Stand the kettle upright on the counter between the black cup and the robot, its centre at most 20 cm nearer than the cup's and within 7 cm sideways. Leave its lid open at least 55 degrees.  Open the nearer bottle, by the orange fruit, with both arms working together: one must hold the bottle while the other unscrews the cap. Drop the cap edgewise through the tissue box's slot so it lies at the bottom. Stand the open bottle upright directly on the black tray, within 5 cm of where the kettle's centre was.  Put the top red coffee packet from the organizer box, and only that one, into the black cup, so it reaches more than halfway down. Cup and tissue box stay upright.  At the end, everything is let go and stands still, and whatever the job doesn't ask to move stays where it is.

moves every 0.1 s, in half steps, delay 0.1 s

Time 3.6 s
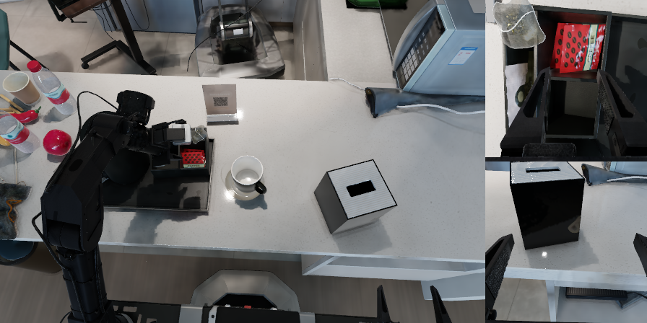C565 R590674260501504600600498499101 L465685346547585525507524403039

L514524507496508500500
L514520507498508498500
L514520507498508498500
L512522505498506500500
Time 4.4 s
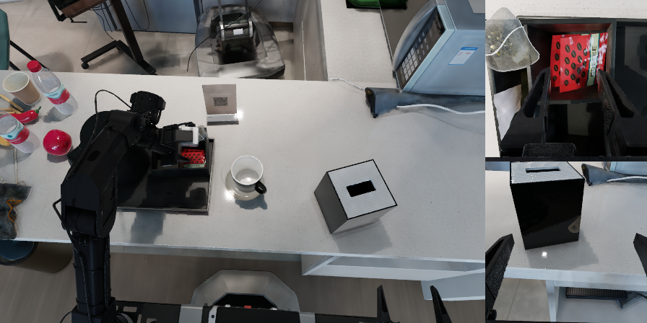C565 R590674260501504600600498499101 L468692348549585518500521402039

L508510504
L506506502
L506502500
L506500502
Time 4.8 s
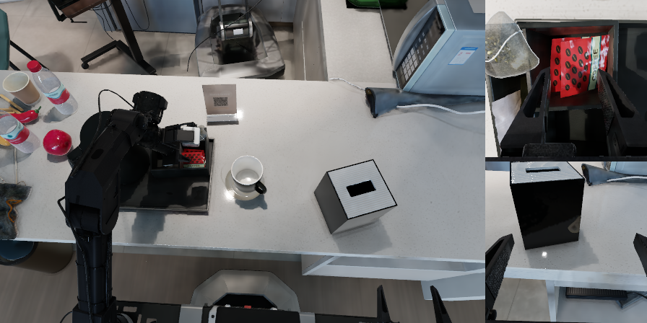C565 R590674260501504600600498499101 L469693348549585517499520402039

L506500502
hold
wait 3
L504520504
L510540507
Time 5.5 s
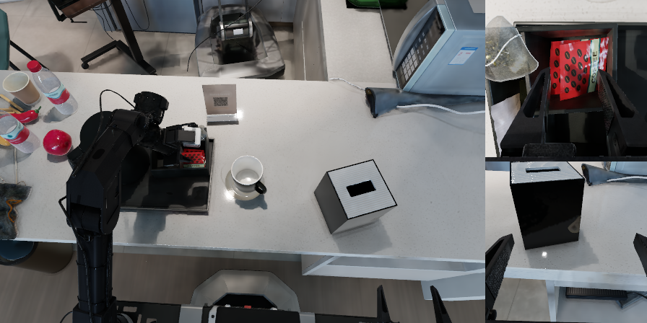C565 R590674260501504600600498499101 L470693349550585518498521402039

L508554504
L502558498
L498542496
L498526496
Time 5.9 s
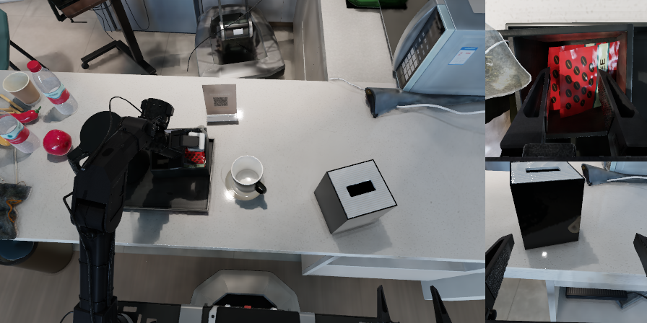C565 R590674260501504600600498499101 L471703349550585517498521402039

L498512496
L498506494
L498504494498500500493
L498502494498500500493
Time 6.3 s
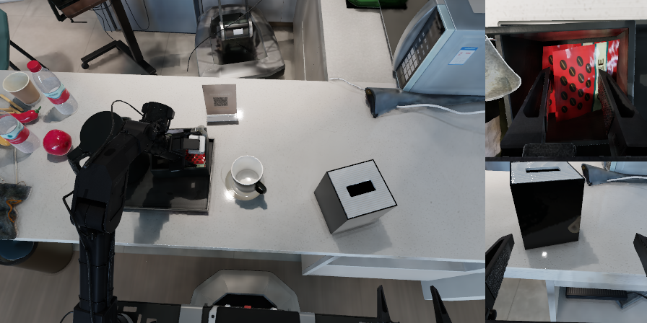C565 R590674260501504600600498499101 L471704349550585517498521402036

L498498494496500502490
L498496494494500502493
L498494492494500500490
L498494494494500500493
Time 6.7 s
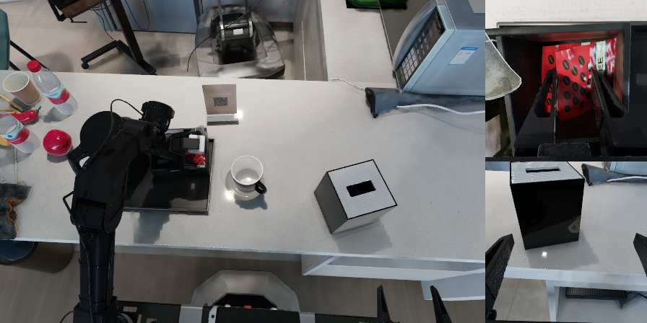C565 R590674260501504600600498499101 L471702349550585516497520402024

L497490490490498501500
L497490486488498501500
L497492482488500501500
L497494480488500499500
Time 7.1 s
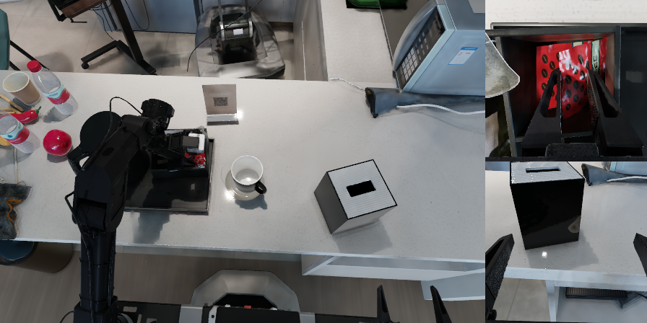C565 R590674260501504600600498499101 L471700346550586510497514401021

L497494480488498499500
L497496482490498501500
L497498488492500500500
L498504494
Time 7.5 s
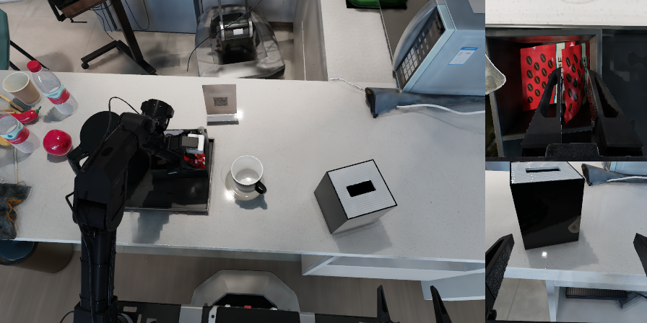C565 R590674260501504600600498499101 L471699343550586505497507400021

L498512498
L498516502
L498520500
L496518498
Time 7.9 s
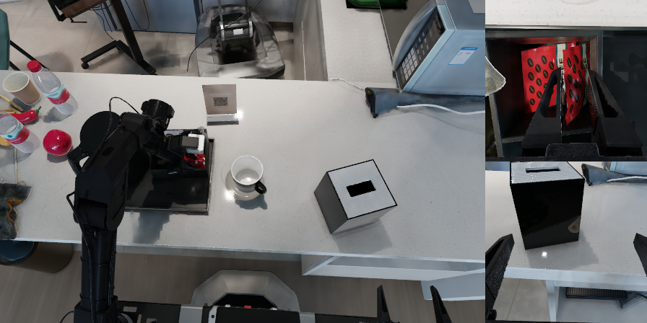C565 R590674260501504600600498499101 L471701344551586506497508400021

L496514496
L498506498
L498502498
hold
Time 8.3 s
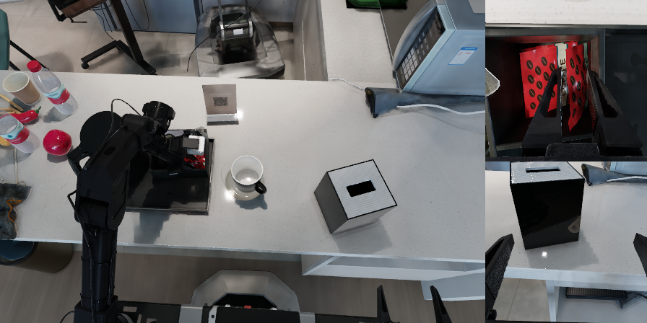C565 R590674260501504600600498499101 L471702343550586505497507400021

L496502498
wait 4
L500500498500498502480
L500500500500498502480
L500498502502500500485
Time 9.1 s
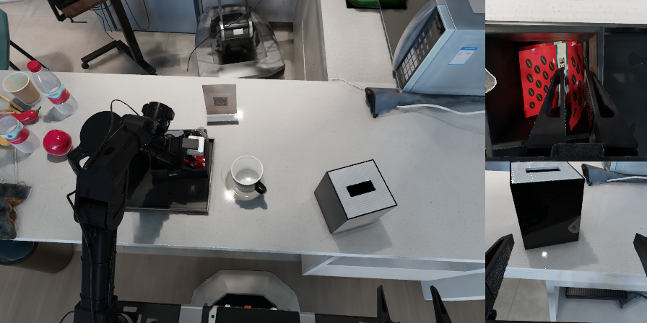C565 R590674260501504600600498499101 L471702342550586504498506400015

L500502502502500500486
L500502504502500500487
L500502502500500500487
L500490500502500502490
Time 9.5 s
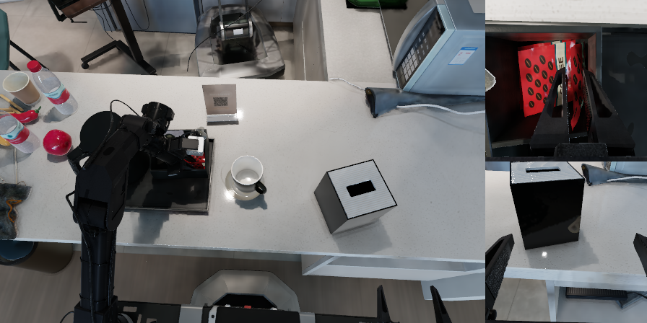C565 R590674260501504600600498499101 L471702342550586504498506400014

L500478496504500502490
L500450496
L502426498502500500490
L502438502504500498490
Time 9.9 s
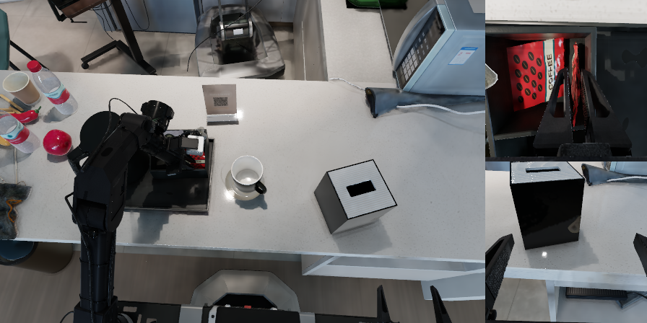C565 R590674260501504600600498499101 L470696342549587504498506400011

L502470504506500498490
L502494498
L500494498
L502492500
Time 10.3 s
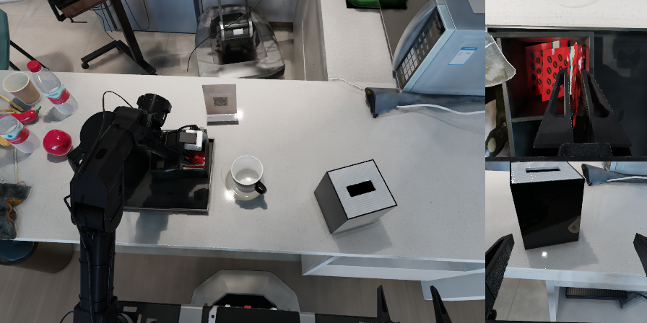C565 R590674260501504600600498499101 L471693342549587506498508400010

L502492500
L500494498
L500496498
L500496500
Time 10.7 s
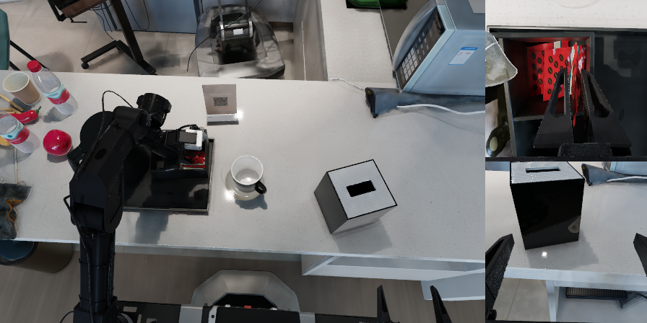C565 R590674260501504600600498499101 L471692342550587507498509400010

hold
hold
L500480500504500500491
L500458500510500499491
L506434500516500499491
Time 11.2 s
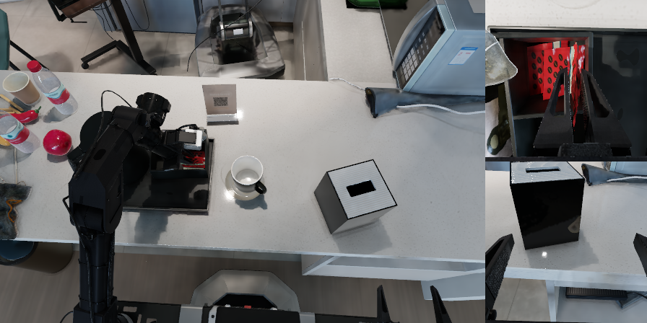C565 R590674260501504600600498499101 L471690342550586508498511401010

L510422497520498501491
L530432492514496501491
L547446489508494500491
L563464484504494500491
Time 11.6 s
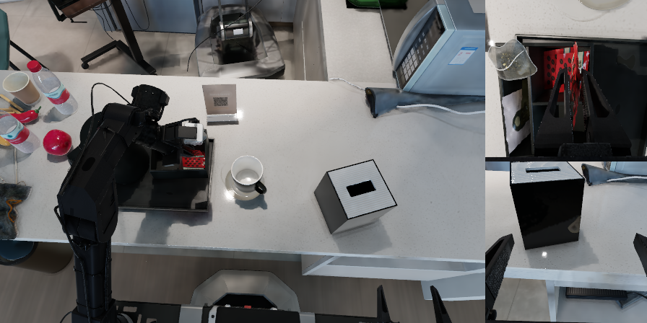C565 R590674260501504600600498499101 L475677341549585517502519402010

L567476482502492500491
L571486482502492500491
L571488484504494498491
L573494482504494498491
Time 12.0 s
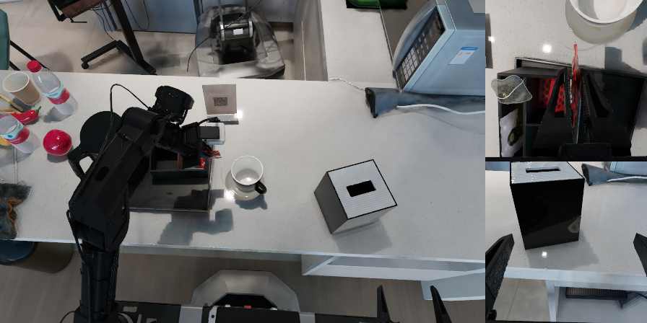C565 R590674260501504600600498499101 L488674338548585521509519402010

L567498482502494500491
L545500487
L538500492500498500491
L534504494500494500491
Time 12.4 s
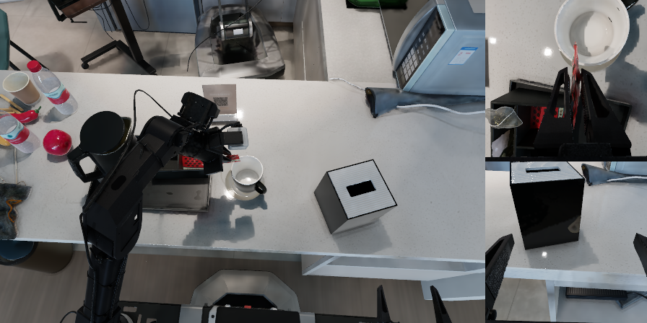C565 R590674260501504600600498499101 L498674336548585523513519403010

L538504492500496500491
L534502492500496500491
L520504497
L516502497
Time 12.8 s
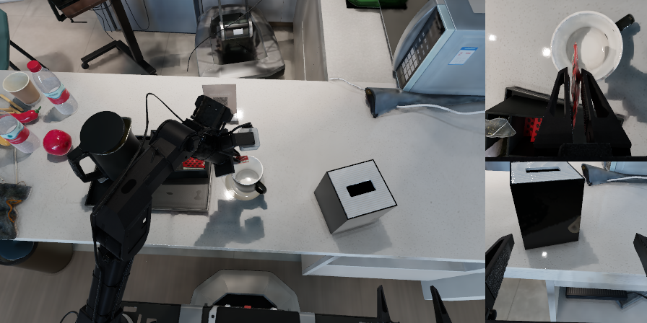C565 R590674260501504600600498499101 L503674334547585524516519403010

L514502497
L518502497502498500491
L518504497
L518502497
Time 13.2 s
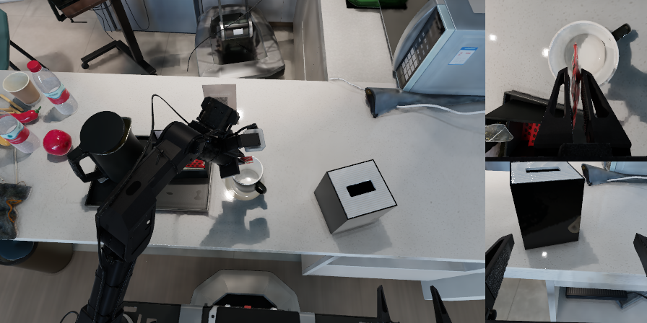C565 R590674260501504600600498499101 L506674334547585525517519403010

L516502497500498502491
L510502497
L506502498
hold
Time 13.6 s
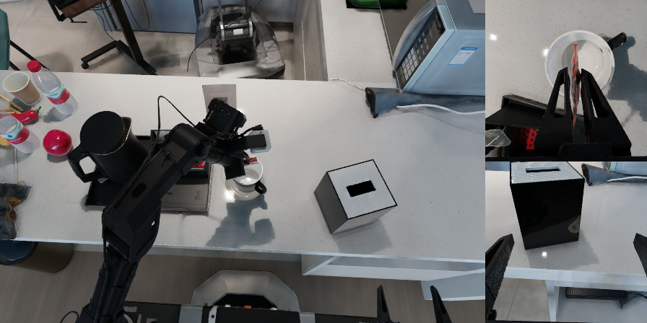C565 R590674260501504600600498499101 L508674333547585526518520404010

hold
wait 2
L506522504
L512540507
L508562502
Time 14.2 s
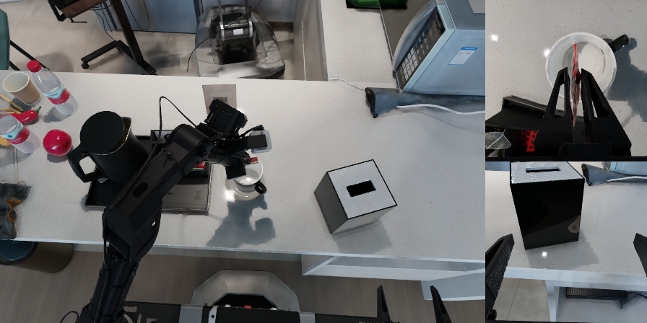C565 R590674260501504600600498499101 L509677334547584527518520404010

L502570498
L496570494
L496558496
L498540498
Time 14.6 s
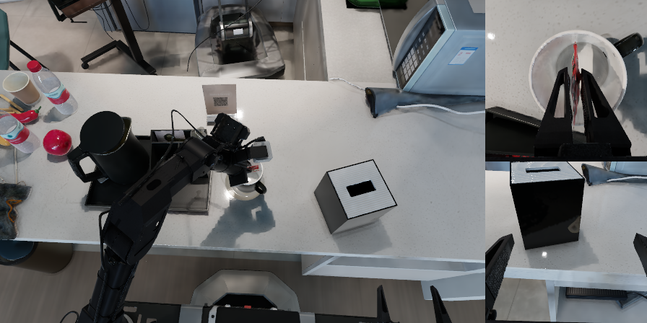C565 R590674260501504600600498499101 L510690334546585526518520404010

L498528498
L500514500500500498514
L500504500500500498514
L500500500500500500511
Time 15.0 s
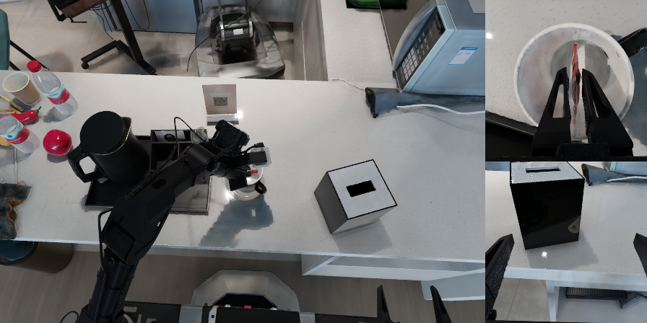C565 R590674260501504600600498499101 L510694334546585526518520404022

L500498500
hold
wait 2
L498484500
L496466498
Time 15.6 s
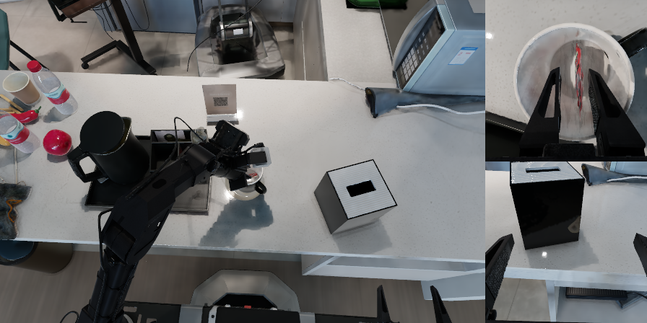C565 R590674260501504600600498499101 L510694334545585525518519403023

L494442498
L494426498
L494430500
L496442502
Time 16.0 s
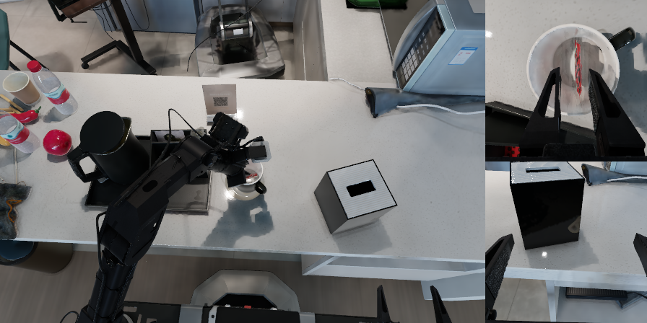C565 R590674260501504600600498499101 L509682333546585525518519404023

L496470502
L500490502
L498504500
L498504500
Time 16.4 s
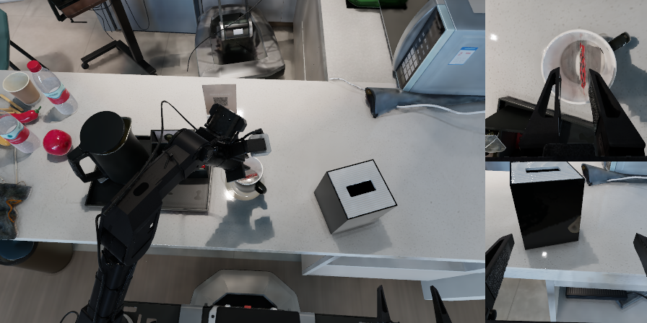C565 R590674260501504600600498499101 L508678333546584527518520404023

L498504500
L500504500
hold
hold
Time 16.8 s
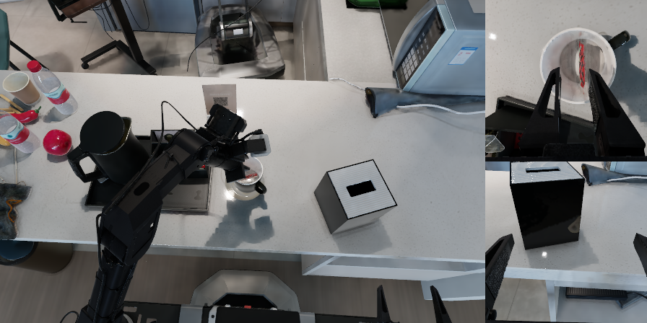C565 R590674260501504600600498499101 L508678333546585526518520404023

hold
hold
hold
L486498497500498498533
L472496494500496498533
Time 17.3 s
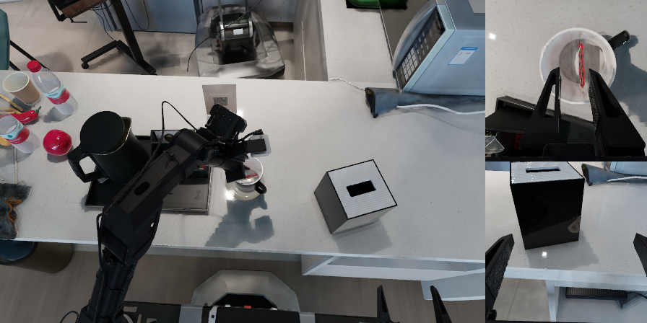C565 R590674260501504600600498499101 L508679333546585526518519404036

L445490491500492496520
L431480490502490494500
L421478486502490494500
L423476484502490492500
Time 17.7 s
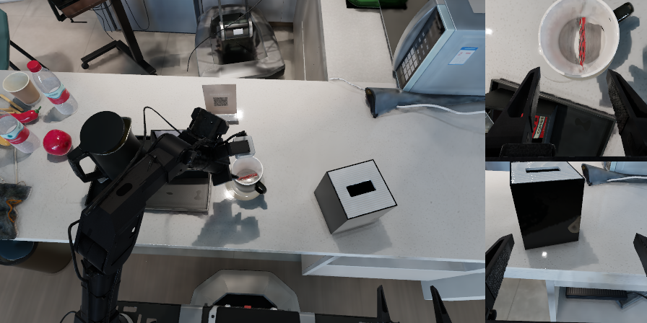C565 R590674260501504600600498499101 L496678331547584527524517404055

L423478484500488492500
L421480486500488494500
L423480488502490494500
L423480486502490494500
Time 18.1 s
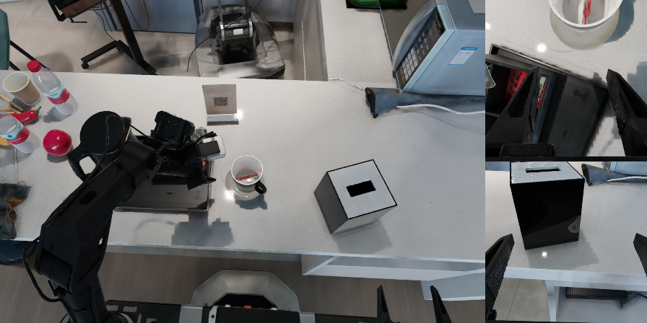C565 R590674260501504600600498499101 L482676328549582529530515406055

L423482486502488494500
L423482486502488494500
L423482486502488494500
L423482486502488494500
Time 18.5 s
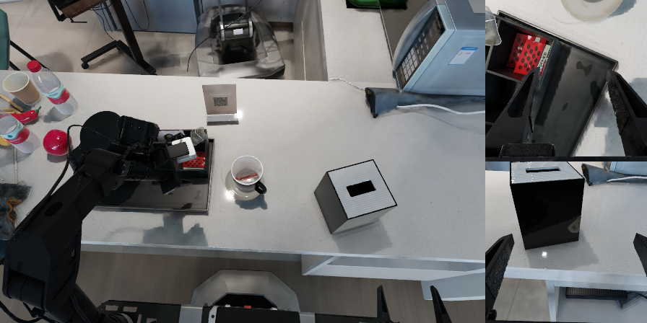C565 R590674260501504600600498499101 L468673326550580532537513408055

L423484486500488494500
L423484484500488494500
L423486486500488494500
L423486486500488496500
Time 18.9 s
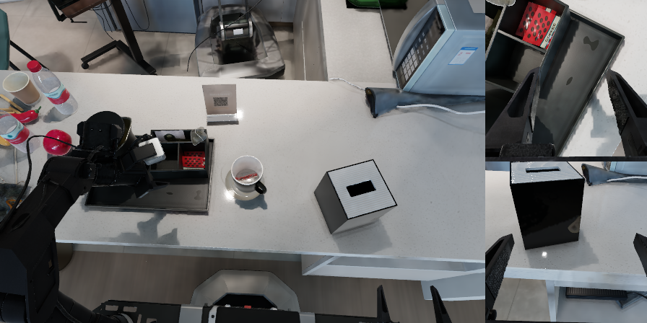C565 R590674260501504600600498499101 L454671323552578535543511411055

L421486486500488496500
L423486486500488494500
L423486486500486494500
L423488488500486494500
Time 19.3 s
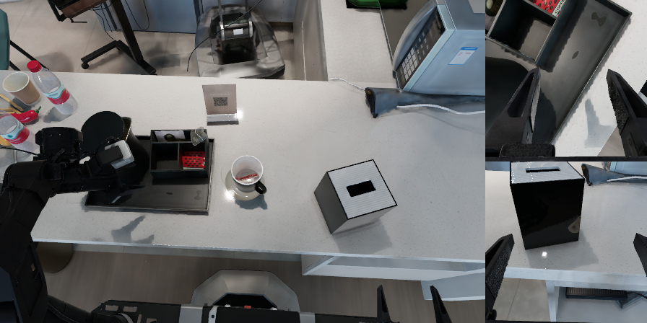C565 R590674260501504600600498499101 L440669320553576537549508413055

L421486492500488494500
L422488494498488496500
L422494502498486496500
L424496506498488494500
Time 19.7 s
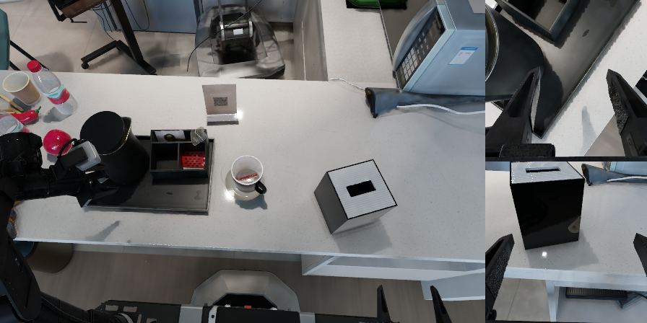C565 R590674260501504600600498499101 L425666318552575541555507417055

L425498512498488494500
L423500518498488494500
L423502524498488494500
L429504526498488494500
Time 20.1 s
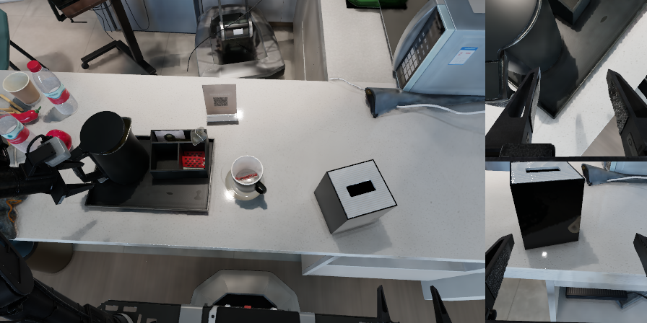C565 R590674260501504600600498499101 L411665321552573544561504421055

L451506519498492496500
L461504514498494496500
L465502514498496496500
L465502514500494498500
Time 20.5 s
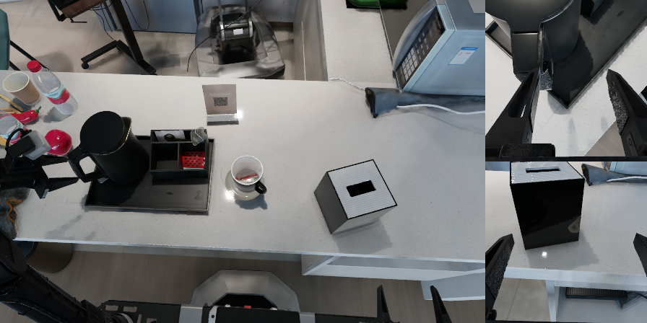C565 R590674260501504600600498499101 L403665324552572546564502423055

L471504514
L476502509498496498500
L480502509
L482502507
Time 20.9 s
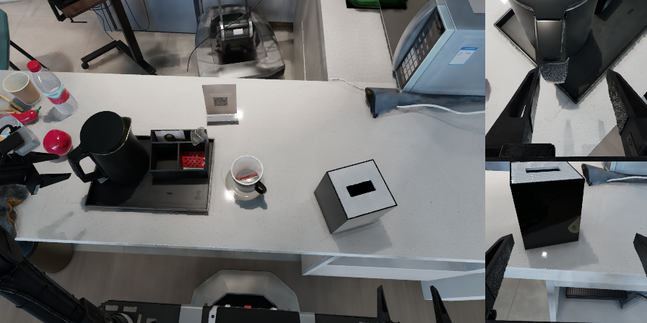C565 R590674260501504600600498499101 L399666326552572546566500425055

L484502507500498498500
L484500507
L484502507
L488502505
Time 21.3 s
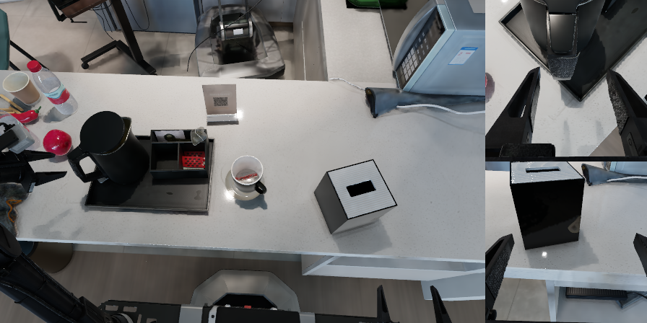C565 R590674260501504600600498499101 L396666327552571547567500426055

L494502502
hold
hold
hold
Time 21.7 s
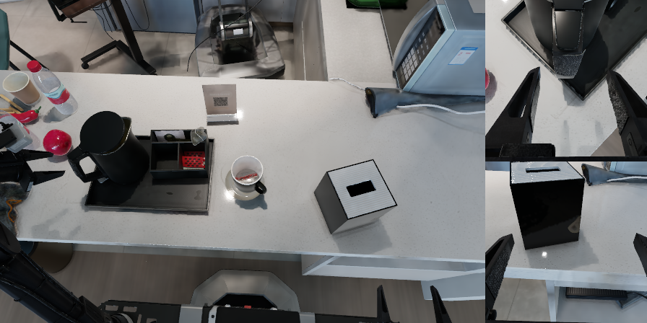C565 R590674260501504600600498499101 L395666327552571547567500426055

L509510510500500500495
L515520519500500498495
L528532528500504498500
L534538534
L540542536500504500493
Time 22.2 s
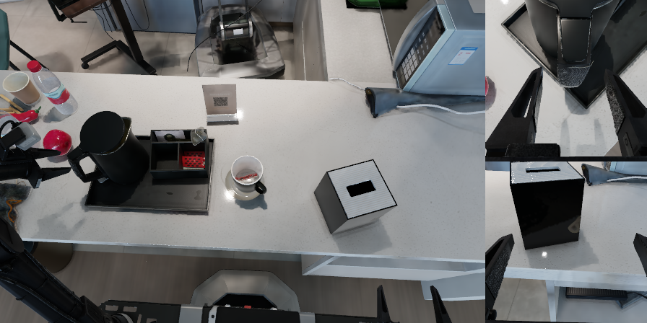C565 R590674260501504600600498499101 L398671332553571547567499426051

L540544532500504500493
L538540526
L531536520
L523526513
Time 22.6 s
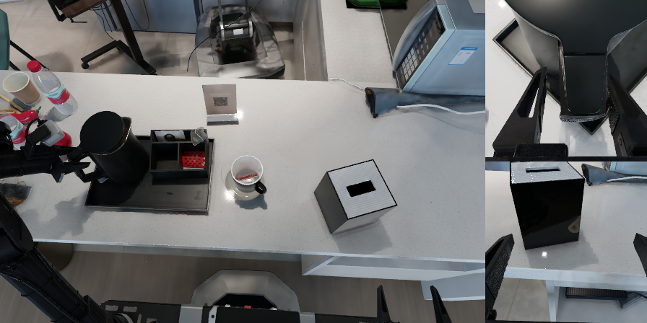C565 R590674260501504600600498499101 L405679338554570546566499425045

L517518509
L508508506500500502460
L504502502500500502460
L502498502500500502470
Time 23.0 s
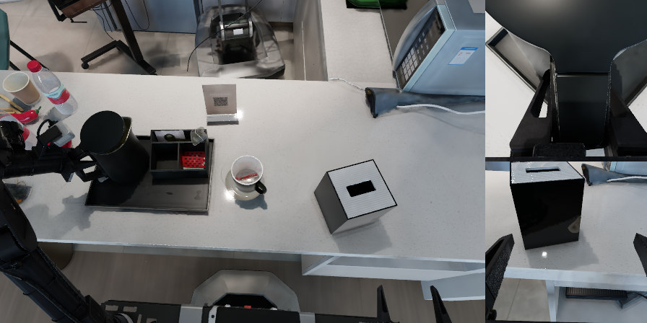C565 R590674260501504600600498499101 L407682339554571546566499425029

L502500502500502502472
L502500502502502502472
L502500502500502502472
L504482498
L504464492
L501442488
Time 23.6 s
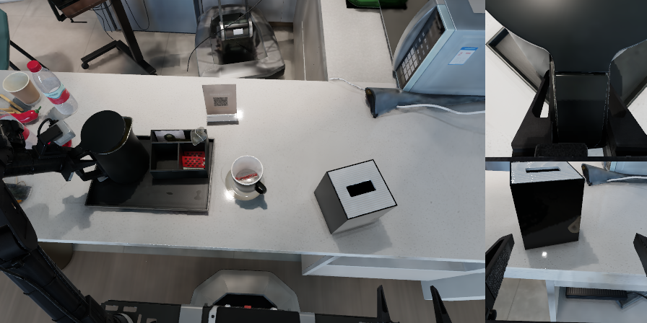C565 R590674260501504600600498499101 L407681338553572544565498424029

L499422486
L500412492512498497490
L496408502518498499490
L498430504516500497490
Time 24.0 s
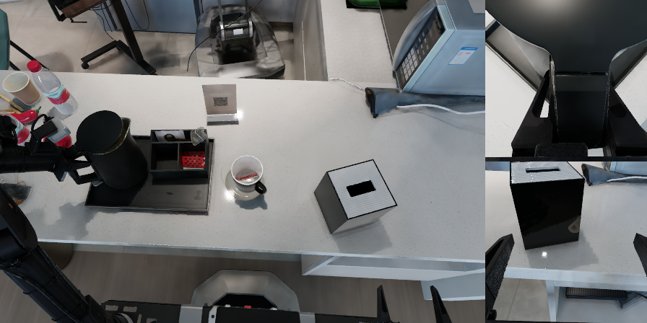C565 R590674260501504600600498499101 L407673335553575541566495425029

L502452504514500497490
L502468506514500495490
L502470504512500497490
L502468506512500497490
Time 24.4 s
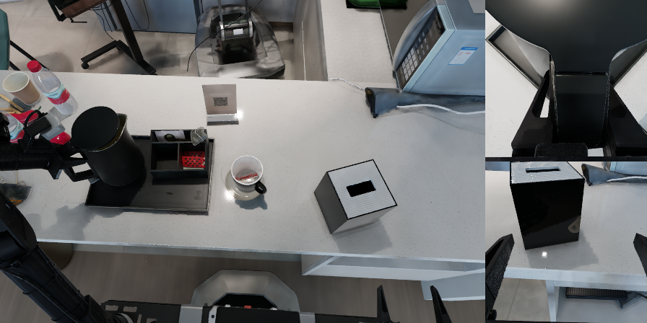C565 R590674260501504600600498499101 L406671335553574541565495424029

L502466506514500497490
L502472504512500497490
L502482500506500500490
L502492500
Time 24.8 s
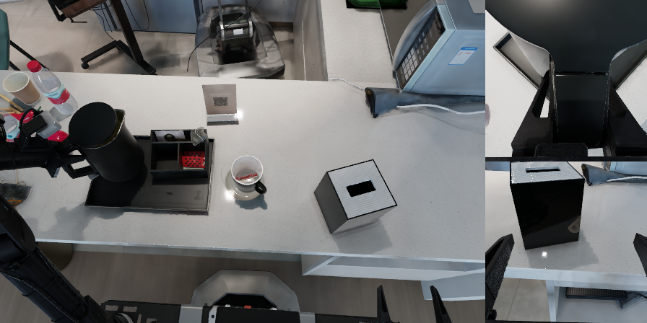C565 R590674260501504600600498499101 L407667335554572545565498424029

hold
hold
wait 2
L509496489
L517494479500502500490
